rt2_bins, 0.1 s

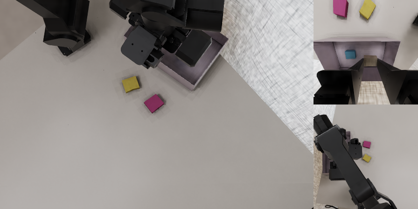R 113 145 59, -3 7 -100, -95 -32 1, 25. Camera 345 -28 1002, -13 9 -99, 57 82 0

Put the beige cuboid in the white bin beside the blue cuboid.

0 128 127 125 128 128 127 211
